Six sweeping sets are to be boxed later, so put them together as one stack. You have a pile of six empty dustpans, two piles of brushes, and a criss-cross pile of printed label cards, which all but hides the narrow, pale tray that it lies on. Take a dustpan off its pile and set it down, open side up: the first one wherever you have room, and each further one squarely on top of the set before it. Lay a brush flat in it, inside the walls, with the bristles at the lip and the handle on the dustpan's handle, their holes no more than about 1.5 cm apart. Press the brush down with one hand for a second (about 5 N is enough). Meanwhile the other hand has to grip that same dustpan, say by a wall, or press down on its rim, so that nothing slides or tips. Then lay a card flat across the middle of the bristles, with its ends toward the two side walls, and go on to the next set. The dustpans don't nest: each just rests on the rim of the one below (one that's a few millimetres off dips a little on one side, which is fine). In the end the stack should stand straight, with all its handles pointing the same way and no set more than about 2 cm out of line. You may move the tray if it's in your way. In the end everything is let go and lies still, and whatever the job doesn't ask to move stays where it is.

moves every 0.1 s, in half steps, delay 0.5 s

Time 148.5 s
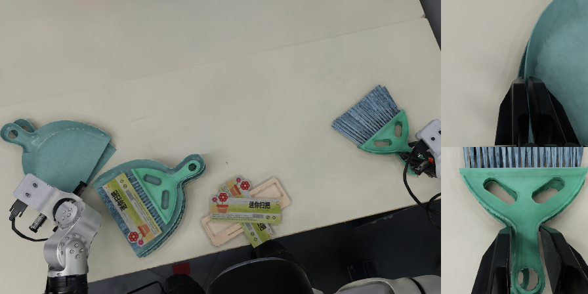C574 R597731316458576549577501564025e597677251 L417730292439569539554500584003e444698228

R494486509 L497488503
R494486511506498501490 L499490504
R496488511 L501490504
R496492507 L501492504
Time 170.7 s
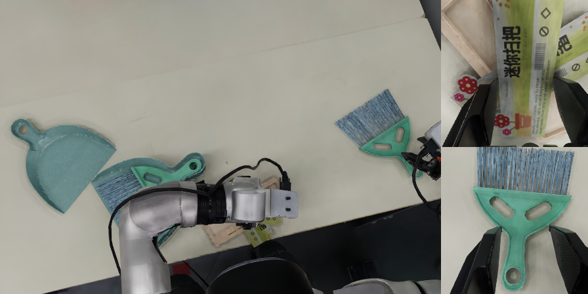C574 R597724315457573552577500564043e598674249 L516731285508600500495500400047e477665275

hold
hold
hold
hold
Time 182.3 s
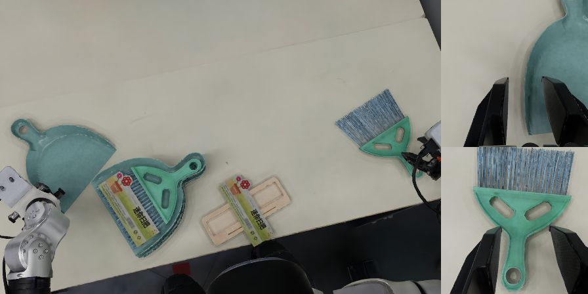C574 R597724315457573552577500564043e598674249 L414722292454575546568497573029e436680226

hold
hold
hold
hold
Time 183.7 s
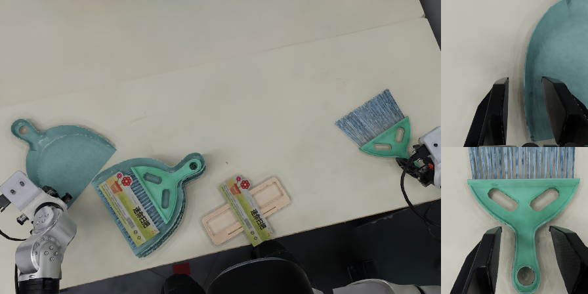C574 R596730314462573556584501555043e599676246 L415732292454575548571499570029e438686226

R498504498500500500466 L504506499500500500471
R500504498500500500466 L504506499500500500471
R500504498500500500479 L506504501500502500485
R500504498500500500485 L507506504
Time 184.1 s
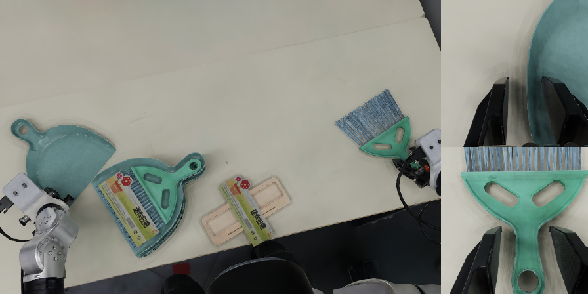C574 R597733313463574556584501554043e598678246 L413733292452574547571500571029e439689226

R500504498498500500485 L506506501
R500502498498500500485 L504504499
L504504499
L502502498
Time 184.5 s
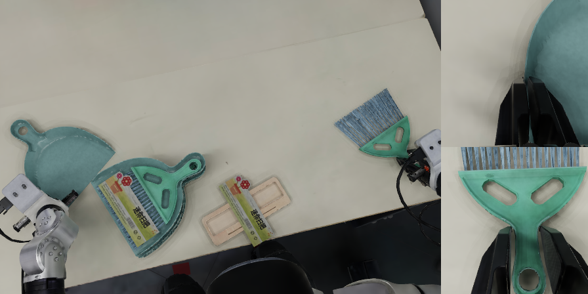C574 R597733313463574557584501554025e598679246 L413733292452574548571500571003e439690226

R502466498 L502468498
R502432498 L502434498
R495436503 L502438500e496492501
R484454517509498506490 L500460508505498497498e501504504
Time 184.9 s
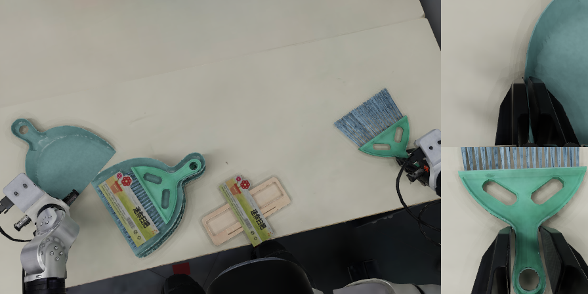C574 R596733314463574557584501554025e598678246 L413733292452573548571500570003e439689226

R486478515509498506490 L499484506
R494488509505500503490 L489484504
R494490509 L491488502
R494490507 L491488502
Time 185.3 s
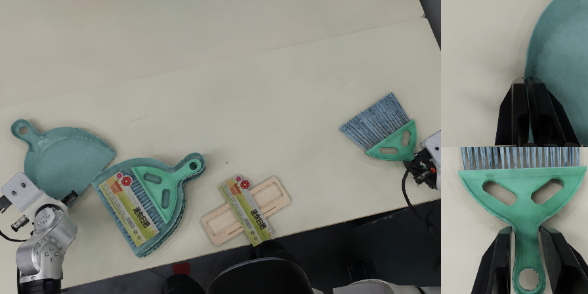C574 R599728311466577554584500554025e599674245 L414727291452575546571503570003e439688225

R497494505 L493492503
R497494503 L496494501
L498496502
hold
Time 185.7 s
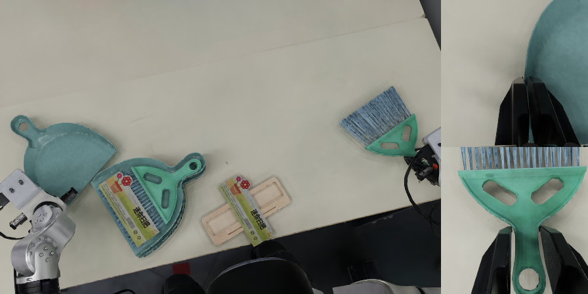C574 R597726312464575555584500554025e599673245 L415726292454575547572500570003e439688226

hold
hold
hold
L510478519500510500498
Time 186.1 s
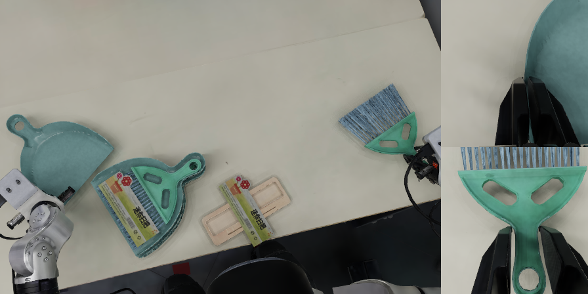C574 R597725313464574556584500554025e599673245 L414725292453575547571500570003e439688226

L521456537500520500498
L520468529498518500498
L527476524495526497498
L533468530493534496498e501490535
L529468529494530499498e503496535
L529480518494532499498
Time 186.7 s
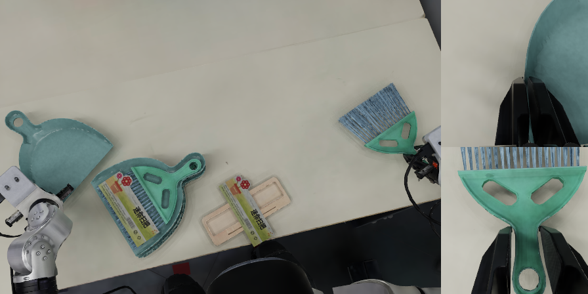C574 R597725313464574556584500554025e599672245 L414720296454573551574500567003e438687228

L525478516494536501498
L535474520496544499498
L536484514494546499498
L538496506494548501498
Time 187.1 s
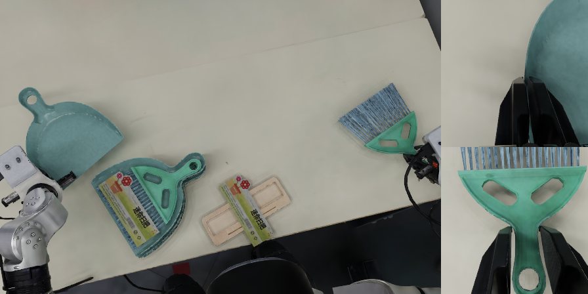C574 R597725313464574556584500554025e599672245 L420713302465574557585498553003e437683233

L538496506494548501498
L538500504495548503498
L538500502496548501498
L537502500498548502498
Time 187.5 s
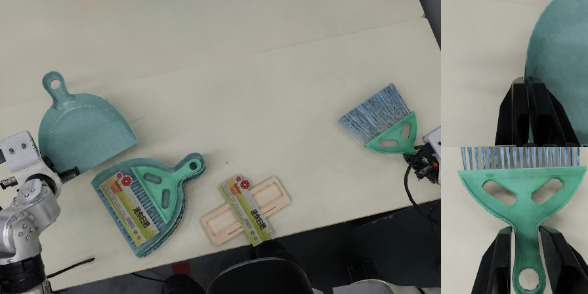C574 R597725313464574556584500554025e599672245 L424708305479574564595499533003e437679236

L538502502500548502498
L539504500500548502498
L539504500500548502498
R474494498502486502490 L537504498500548502498
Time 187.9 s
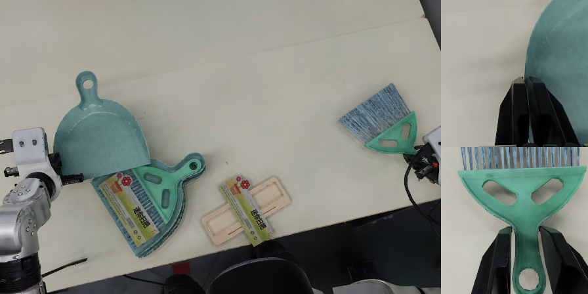C574 R597725313464574556584500554025e599672245 L430706306497575566600499505003e436674236

R449486497503474503490 L538506496498548502498
R426480494505462503490 L534506495498546502498
R420476493505458503490 L532506495500544502498
R440480495503468503490 L517508496500530502498
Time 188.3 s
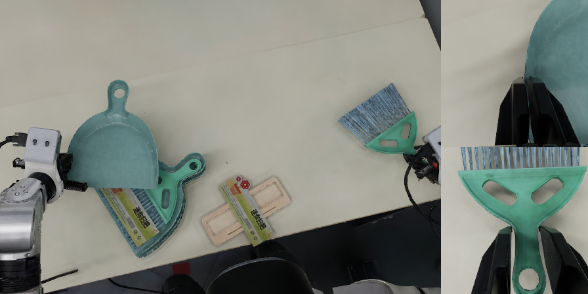C574 R597725313464574556584500554025e599672245 L436706306516575564597499477003e435671235

R440480495503468503490 L519506496500530500498
R431478495504466501490 L523504497500534500498
R440482495504470501490 L521504498500530500498
R439484491502470500490 L521506498500530500498
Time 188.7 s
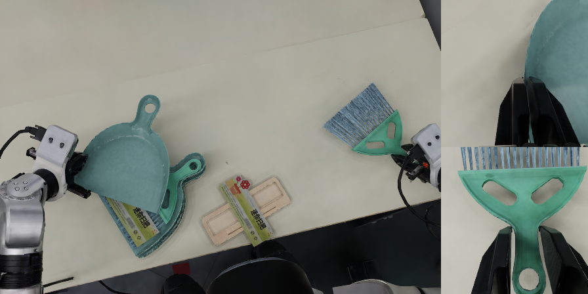C574 R586722312452572551574502568025e599671245 L442706305533575557587499451003e435670235

R433482490502468502490 L523506497498532500498
R437484490500470500490 L521506496500530500498
R435484490500468502490 L521506496500530500498
R431484489498466500490 L523506497500532500498
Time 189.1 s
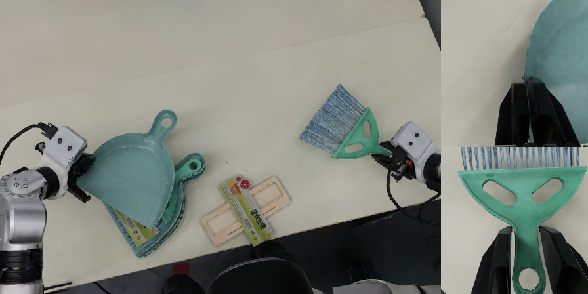C574 R576718312442570542560501580025e599670247 L446706305543575550576500435003e436670236

R437486488498470500490 L521506498498530500498
R438490483496470499490 L515506497498526500498
R432490481496470499490 L515506497498522500498
R436490484496472499490 L515506497500520500498
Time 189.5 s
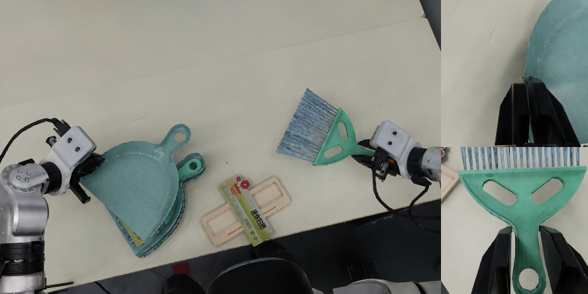C574 R565714311435568533545500589025e599669250 L449707304552575542564500423003e436671239

R436496482495472497490 L509514498500512500498
R434496482495470495490 L504524499
R436494482495470495490 L502526500
R439498481495470493490 L502524500
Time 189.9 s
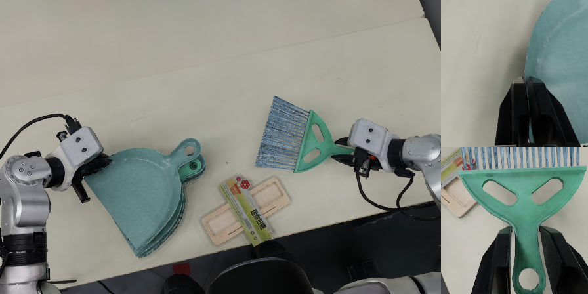C574 R552710310428567520527499596025e597668255 L452707304558574533550499413003e437672242

R434498482495470493490 L502518500
R436496484497470493490 L504516501
R436498484498472491490 L504512501
R432496485498470489490 L502510500
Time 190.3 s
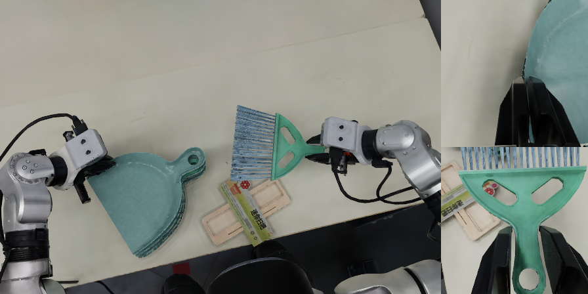C574 R539706308426567507508499600025e594671263 L453710303560575530545500411003e438673243

R431494487500472490490 L502510500
R433498488500472490490 L502508500
R431500487501472488490 L502506500e500492502
R431496489503472488490 L502504500e500490502
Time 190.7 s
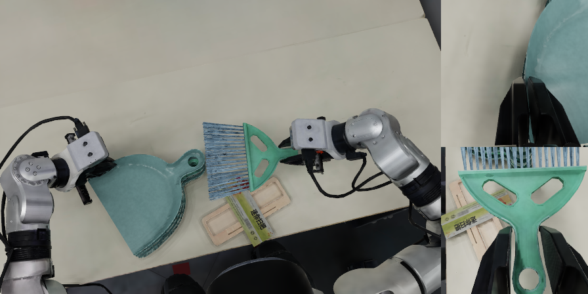C574 R527704306427568492490500600025e588674272 L453712303559575530545500411003e438675243

R429498489504474489490 L504504499
R428500491504474489490 L504504499
R426500490506472489490
R434500492506476489490
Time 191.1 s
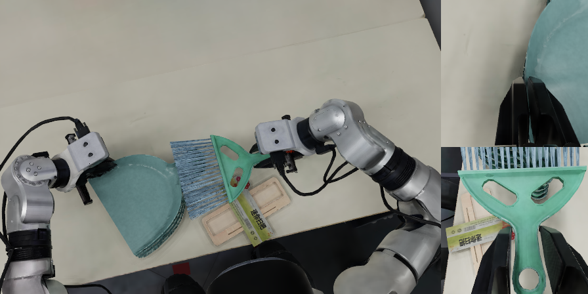C574 R513702303432570479471501596025e579676281 L453713303559575530545500411003e438675243

R444500494508480490490
R460500497508486493490
R468502497507492495490
R472504496505496497490e476484505
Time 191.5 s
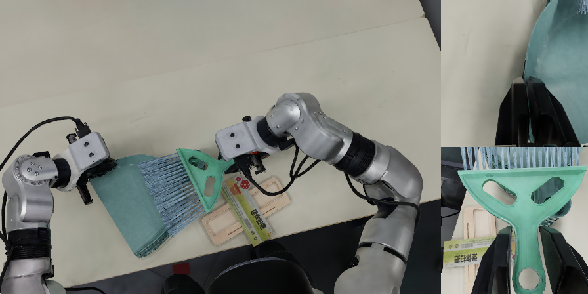C574 R500701300440573468455502589025e566675288 L453713304560575530545500411003e438674243

R469502493506498499490e476484505
R475500493
R476500489
R479498491
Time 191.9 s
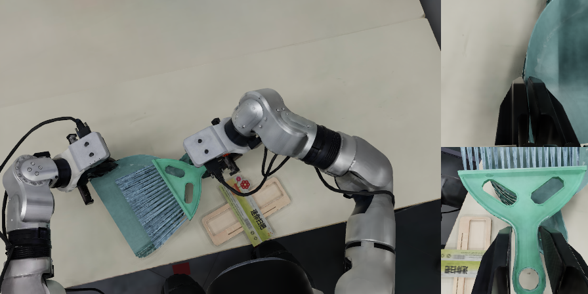C574 R493702298446576464447503585025e557673291 L453713303560574530545499411003e438674243

R479498493
R479496493
R480496496
R486494499
